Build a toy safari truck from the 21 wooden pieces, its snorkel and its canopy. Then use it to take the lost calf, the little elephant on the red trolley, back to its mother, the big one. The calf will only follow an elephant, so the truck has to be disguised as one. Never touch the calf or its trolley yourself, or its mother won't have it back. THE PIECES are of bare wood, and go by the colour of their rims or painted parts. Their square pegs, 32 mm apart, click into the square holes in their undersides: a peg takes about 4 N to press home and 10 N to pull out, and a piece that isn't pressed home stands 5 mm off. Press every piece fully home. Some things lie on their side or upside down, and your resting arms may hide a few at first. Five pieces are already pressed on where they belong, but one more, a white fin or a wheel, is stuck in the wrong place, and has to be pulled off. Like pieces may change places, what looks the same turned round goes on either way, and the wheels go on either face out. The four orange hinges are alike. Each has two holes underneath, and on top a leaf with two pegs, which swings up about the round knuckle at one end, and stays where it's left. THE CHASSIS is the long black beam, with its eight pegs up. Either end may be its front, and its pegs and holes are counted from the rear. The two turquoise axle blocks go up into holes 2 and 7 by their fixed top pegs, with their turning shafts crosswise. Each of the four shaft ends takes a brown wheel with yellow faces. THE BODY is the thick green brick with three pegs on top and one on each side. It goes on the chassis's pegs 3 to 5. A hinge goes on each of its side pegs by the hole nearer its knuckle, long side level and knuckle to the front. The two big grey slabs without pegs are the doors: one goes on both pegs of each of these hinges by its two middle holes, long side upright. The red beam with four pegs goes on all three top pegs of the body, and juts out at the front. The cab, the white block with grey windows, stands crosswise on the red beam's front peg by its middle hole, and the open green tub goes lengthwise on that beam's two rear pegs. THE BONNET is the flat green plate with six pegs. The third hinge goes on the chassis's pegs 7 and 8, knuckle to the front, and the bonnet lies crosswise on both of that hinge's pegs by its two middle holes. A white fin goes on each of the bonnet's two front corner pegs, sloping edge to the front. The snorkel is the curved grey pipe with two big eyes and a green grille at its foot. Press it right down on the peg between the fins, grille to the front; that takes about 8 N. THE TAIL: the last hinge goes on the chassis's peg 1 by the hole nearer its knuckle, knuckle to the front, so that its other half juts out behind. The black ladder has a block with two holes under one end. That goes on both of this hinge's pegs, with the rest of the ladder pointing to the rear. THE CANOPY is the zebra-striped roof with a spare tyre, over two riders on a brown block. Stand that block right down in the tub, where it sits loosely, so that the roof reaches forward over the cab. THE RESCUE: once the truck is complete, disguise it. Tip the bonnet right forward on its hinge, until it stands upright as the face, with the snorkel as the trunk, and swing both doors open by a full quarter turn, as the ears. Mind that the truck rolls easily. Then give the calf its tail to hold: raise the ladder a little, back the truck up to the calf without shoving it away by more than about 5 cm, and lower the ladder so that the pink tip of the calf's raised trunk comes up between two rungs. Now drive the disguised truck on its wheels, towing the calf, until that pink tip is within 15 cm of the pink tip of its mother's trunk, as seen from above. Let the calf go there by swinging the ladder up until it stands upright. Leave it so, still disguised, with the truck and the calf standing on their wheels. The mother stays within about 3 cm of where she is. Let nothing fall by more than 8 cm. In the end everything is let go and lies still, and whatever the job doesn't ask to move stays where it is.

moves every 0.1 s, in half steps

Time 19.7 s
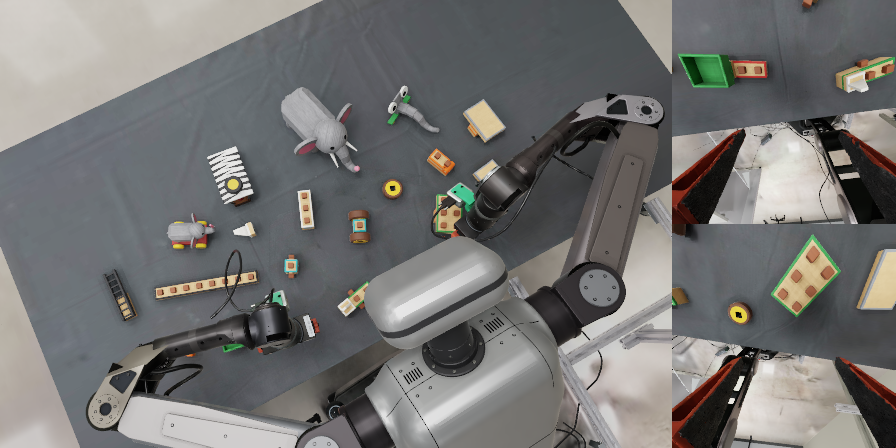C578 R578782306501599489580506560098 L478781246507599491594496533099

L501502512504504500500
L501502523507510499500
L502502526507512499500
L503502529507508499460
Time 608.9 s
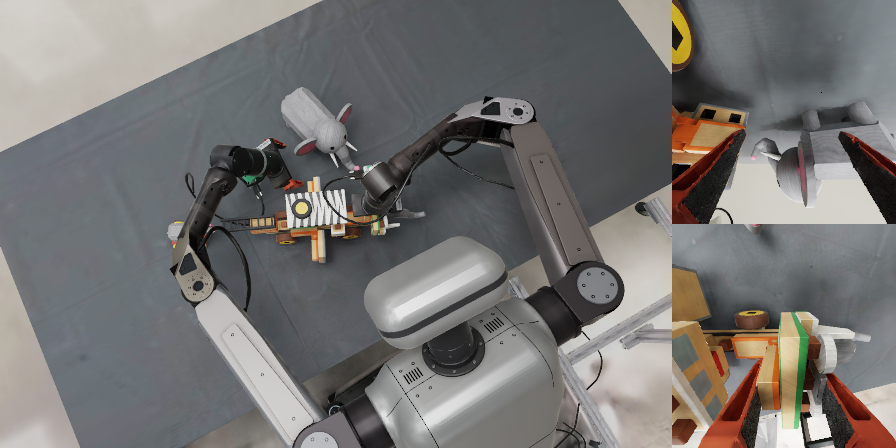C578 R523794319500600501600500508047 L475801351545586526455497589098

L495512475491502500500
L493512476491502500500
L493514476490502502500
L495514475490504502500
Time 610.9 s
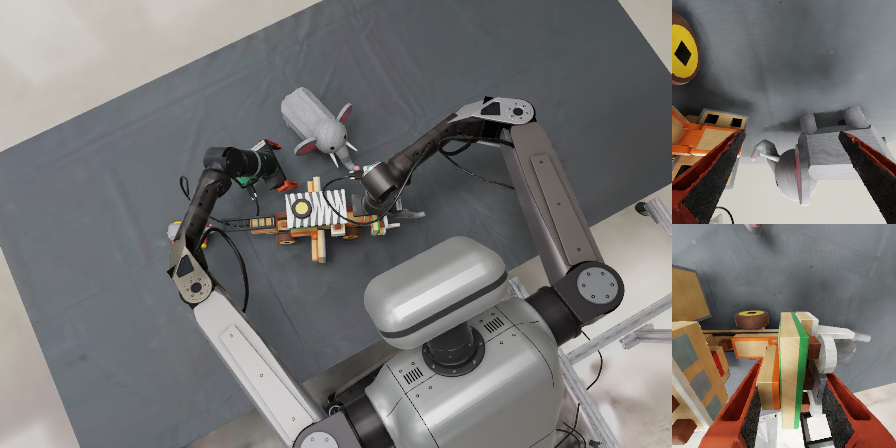C578 R523794319500600501600500509047 L472801351545585526455497589098

L501512478490502502500
L501512478490504502500
L502514476491504500500
R500500500500500500516 L496502473491504500500
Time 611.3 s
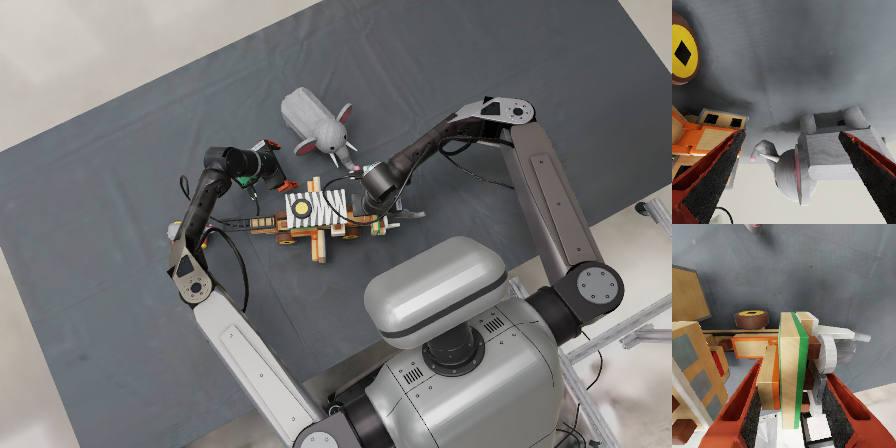C578 R523794319500600501600500509047 L472801351545586526455497589098

R500500500500500500516 L491492470490504502500
R500498500502500501512 L485486469490502502500
R502492501 L481488467490502502500
R500488500 L477494463490504502500
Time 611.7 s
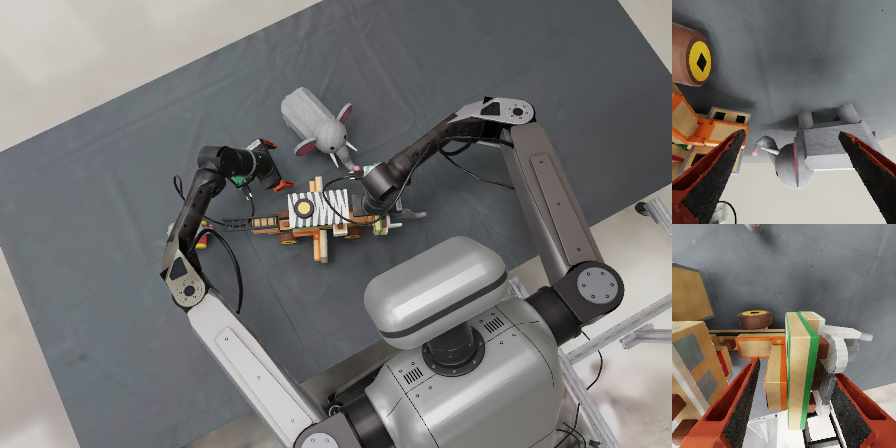C578 R523794319500600501600500508061 L470797350545586526455497589098

R499484502 L476496460489504503500
R499478502 L475496462491502504500
R494474508 L475496462491502504500
R493476510 L482502465492504502500
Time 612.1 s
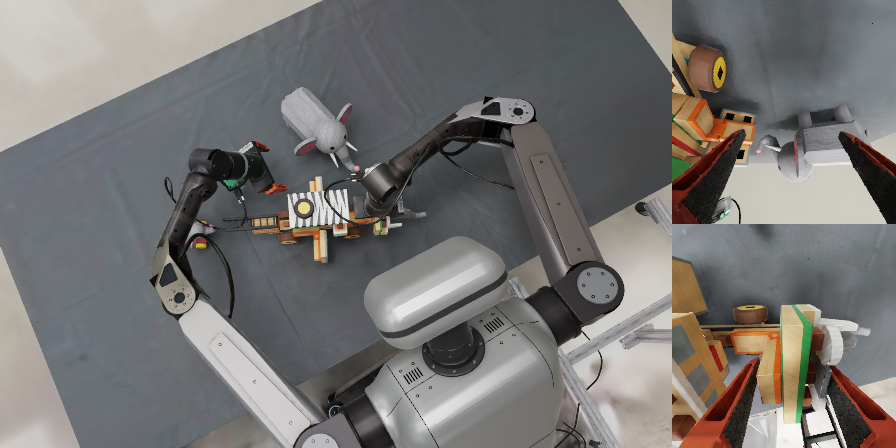C578 R524794317502600499600498508062 L466794347544586526455496589098

R492472511 L480502465491504504460
R492468511 L481502460491504504460
R492464511 L477500458490504506462
R491464513 L473500458488504505480
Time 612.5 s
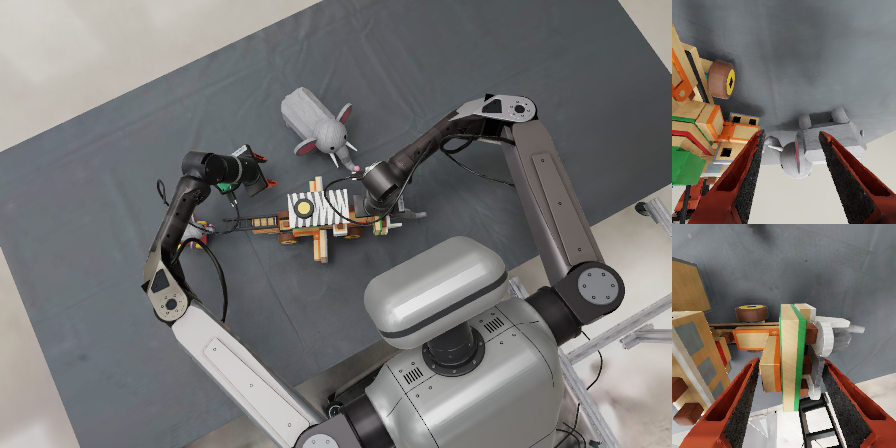C578 R525791318502600499600498508062 L462792344542587525456495590053

R492464511 L475498457490504506492
R490464510 L475498457491504504500
R490464510 L474500456491504504500
R490468510 L478504461491504504500
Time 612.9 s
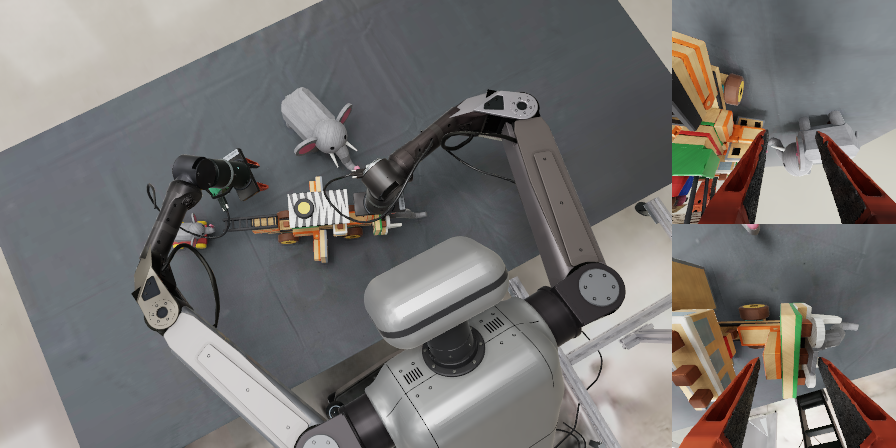C578 R524788318502600500600498508062 L457790340540588525457494590048

R494470511504500505500 L482502461490504506500
R500470509504498505500 L482502457490506506500
R502470513506498506500 L479500455490506506500
R504468514506498506500 L475500453490504506500
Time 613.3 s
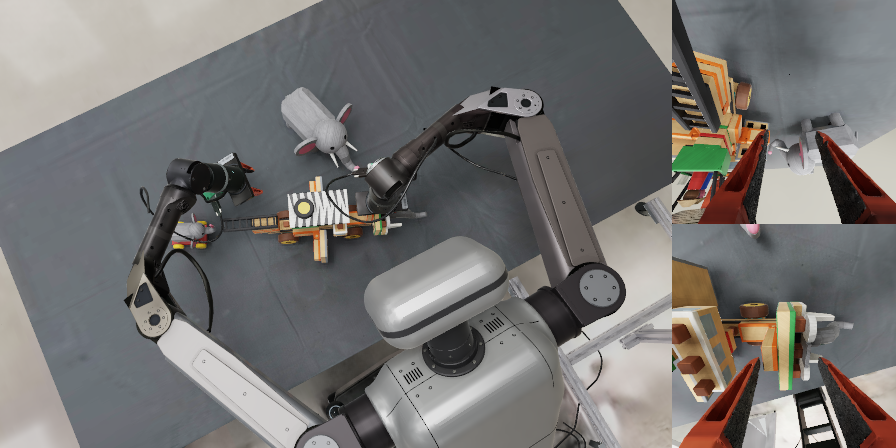C578 R526786318501600500600499509062 L454788337538589524459494591048

R504468514507498504500 L477500454490504506500
R504468514507498504500 L477498454490506506500
R502468513506498506500 L477500454489506508500
R502470513506498506500 L480500457490504506500
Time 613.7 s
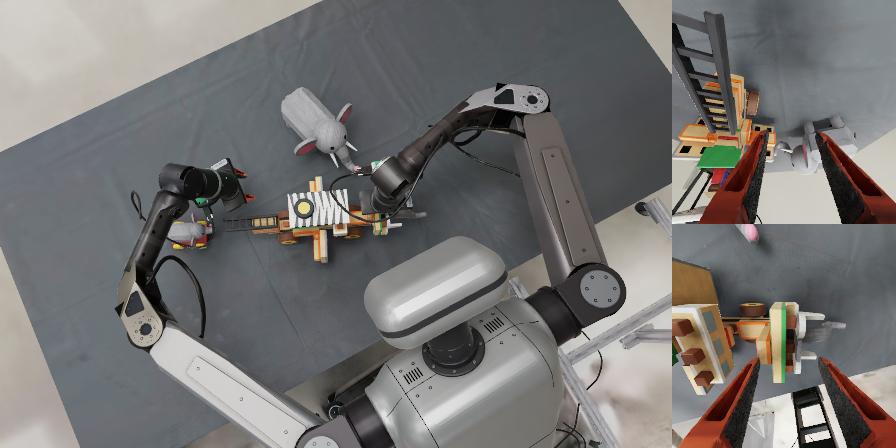C578 R527783318500600501599499510062 L451786333536591522461493592048

R506476514505500503500 L482502457490504506500
R509480512 L483502452489506508500
R511482513 L481500451489506508500
R511484513504500505500 L481498451489506508500
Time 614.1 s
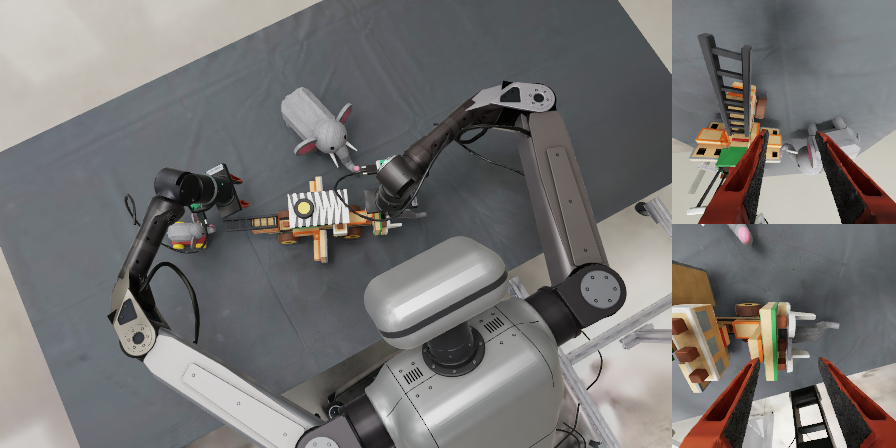C578 R530782318500600501599500511062 L448784328533592521464492593048

R513484514504500505500 L479498450489504508500
R513484514 L479500450489506508500
R511484513 L479500450489506508500
R507484513 L482502457489504508500
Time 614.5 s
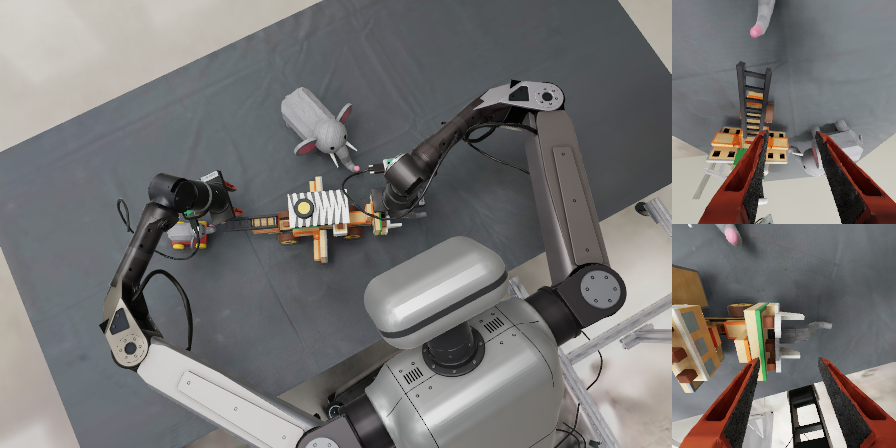C578 R534782319500600501599500510062 L445782323530593519467492594048

R508486511 L486502454488506509500
R509486512504502502500 L491502450488508509500
R511486513 L490502447485508510500
R511488513 L487502448485508510500
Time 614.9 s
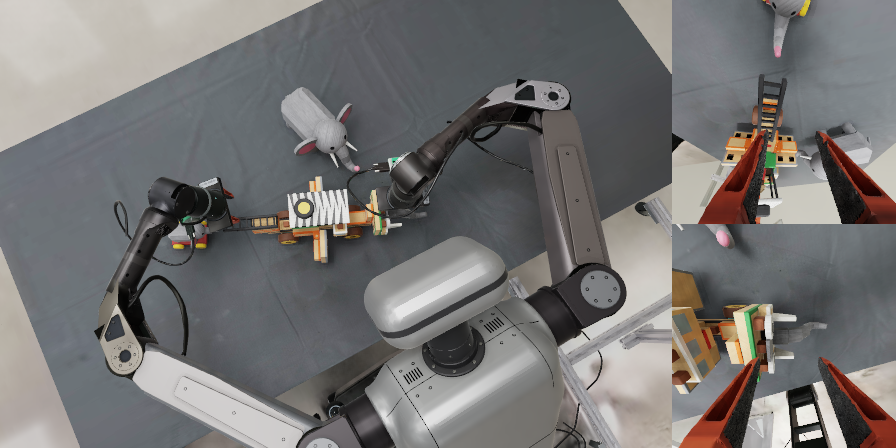C578 R536782320500600501600500510062 L444781318526595515472493596048

R512488511 L487502448487510511500
R511488513 L489500449487510511500
R505488512 L500508454487512511500
R499488511 L510514460485514510500
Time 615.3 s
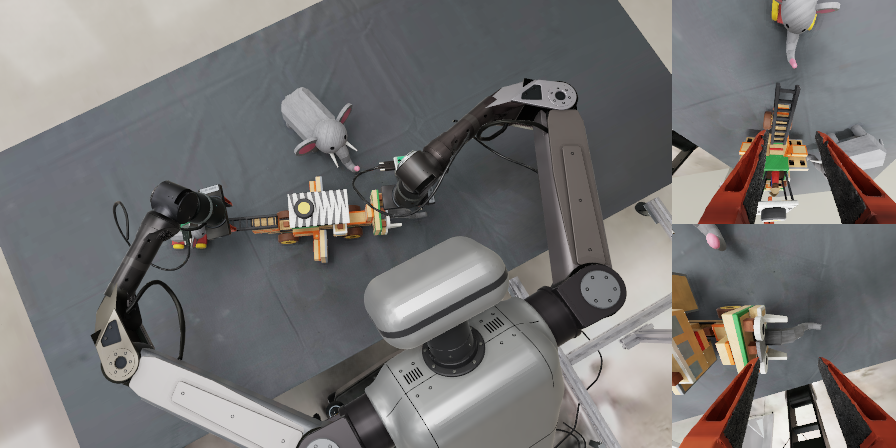C578 R539782320500600501600499509062 L444780313522597511478494597048

R495488509 L517518464484514509500
R494488508 L517518468485514510500
R496490507 L515518472486512509500
R497492505 L513518475487508507500
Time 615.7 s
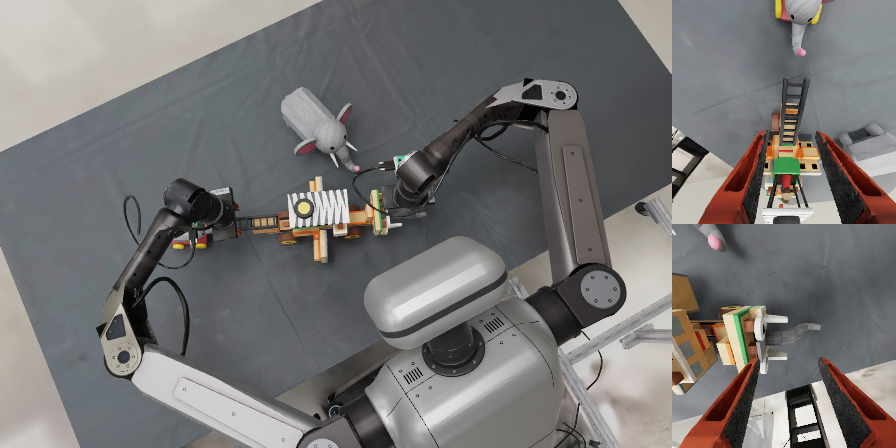C578 R539782320500600501600500509062 L447781311519598506485497599048

R497492505 L510518481487506507500
R497492505 L512518482488506505500
R497492505 L509518482486504504500
R497492505 L505518482488502505500
